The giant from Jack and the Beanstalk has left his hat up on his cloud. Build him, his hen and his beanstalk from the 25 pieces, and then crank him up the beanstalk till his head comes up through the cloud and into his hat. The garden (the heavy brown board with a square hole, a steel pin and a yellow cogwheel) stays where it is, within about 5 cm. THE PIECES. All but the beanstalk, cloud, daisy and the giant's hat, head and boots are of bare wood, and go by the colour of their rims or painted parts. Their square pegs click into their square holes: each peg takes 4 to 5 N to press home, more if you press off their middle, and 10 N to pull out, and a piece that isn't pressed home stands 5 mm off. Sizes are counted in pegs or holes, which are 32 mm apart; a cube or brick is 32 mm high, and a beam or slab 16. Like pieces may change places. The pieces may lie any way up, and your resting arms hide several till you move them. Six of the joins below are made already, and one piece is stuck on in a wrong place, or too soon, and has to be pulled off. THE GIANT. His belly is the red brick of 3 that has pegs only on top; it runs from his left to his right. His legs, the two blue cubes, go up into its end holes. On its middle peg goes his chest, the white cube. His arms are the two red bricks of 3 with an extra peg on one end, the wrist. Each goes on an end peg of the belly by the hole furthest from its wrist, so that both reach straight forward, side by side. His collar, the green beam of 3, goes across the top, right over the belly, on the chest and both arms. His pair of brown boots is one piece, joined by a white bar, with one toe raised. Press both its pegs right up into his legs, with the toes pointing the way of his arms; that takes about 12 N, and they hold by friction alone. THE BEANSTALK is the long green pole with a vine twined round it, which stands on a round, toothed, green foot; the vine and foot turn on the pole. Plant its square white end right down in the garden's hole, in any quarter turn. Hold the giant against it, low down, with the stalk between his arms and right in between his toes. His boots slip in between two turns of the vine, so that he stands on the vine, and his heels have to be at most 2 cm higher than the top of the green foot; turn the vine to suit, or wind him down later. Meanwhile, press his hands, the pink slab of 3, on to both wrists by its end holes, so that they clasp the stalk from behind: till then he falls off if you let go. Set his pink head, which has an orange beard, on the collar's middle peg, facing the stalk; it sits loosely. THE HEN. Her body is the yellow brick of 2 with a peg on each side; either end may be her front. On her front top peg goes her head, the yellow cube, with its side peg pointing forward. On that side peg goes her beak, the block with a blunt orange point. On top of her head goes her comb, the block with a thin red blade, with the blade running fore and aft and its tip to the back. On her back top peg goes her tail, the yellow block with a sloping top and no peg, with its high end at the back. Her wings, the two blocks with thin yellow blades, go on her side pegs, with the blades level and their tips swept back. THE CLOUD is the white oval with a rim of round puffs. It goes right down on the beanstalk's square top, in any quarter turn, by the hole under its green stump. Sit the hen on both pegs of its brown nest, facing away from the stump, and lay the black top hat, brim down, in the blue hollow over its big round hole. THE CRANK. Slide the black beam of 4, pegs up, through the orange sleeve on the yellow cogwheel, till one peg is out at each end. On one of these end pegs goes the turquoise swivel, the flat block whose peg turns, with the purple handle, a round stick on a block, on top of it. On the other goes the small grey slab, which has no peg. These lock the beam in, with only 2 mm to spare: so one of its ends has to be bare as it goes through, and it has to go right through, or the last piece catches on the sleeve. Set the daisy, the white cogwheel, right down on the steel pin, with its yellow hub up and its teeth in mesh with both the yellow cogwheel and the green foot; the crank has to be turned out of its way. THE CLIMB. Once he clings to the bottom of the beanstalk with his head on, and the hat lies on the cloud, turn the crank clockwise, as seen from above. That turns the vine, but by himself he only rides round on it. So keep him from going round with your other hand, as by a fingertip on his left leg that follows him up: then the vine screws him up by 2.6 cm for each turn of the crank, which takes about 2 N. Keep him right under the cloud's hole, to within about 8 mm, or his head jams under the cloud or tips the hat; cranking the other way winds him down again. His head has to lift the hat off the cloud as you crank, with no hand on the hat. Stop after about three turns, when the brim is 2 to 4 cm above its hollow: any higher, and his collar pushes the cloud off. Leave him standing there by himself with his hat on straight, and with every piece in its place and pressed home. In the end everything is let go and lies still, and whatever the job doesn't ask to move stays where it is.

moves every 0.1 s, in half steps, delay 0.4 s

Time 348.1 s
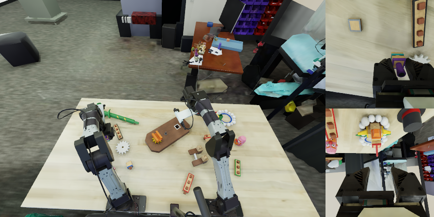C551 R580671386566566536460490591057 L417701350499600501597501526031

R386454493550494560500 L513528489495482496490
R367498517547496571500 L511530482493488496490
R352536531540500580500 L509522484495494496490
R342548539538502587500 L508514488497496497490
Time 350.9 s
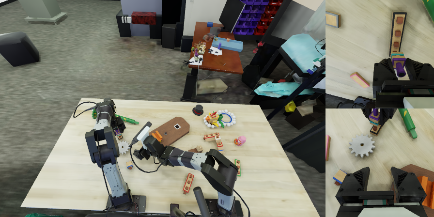C551 R465704338437560549557493582057 L430704359499600501588500548031

R476424491509492526500 L501494498
R476424491509492526500 L500492500
R476424491509492526500 L500492500
R477426492509492526500 L500492500
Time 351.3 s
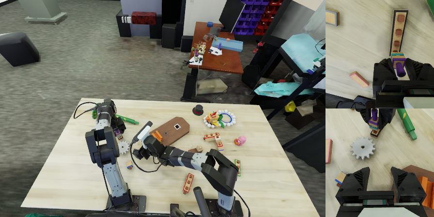C551 R464702339436559549558495581057 L430705358500600499587500549031

R477426492508492523500 L500492500
R477426492508492523500 L500492500
R477426492508492523500 L500492500
R477426492508492523500 L500492500
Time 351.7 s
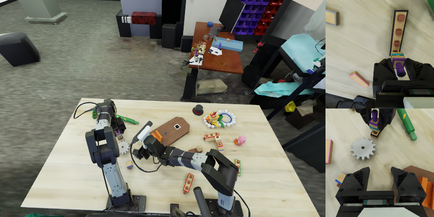C551 R464702339435558549558495582057 L430705358500600499587500549031

R477426492508492523500 L500494500
R477426492508492523500 L500494500
R477426492508492523500 L500494500
R479432494509494521500 L500494500
R484450498508496517500 L500494500
R488476499506498510500 L500494500
R494498498 L500494500
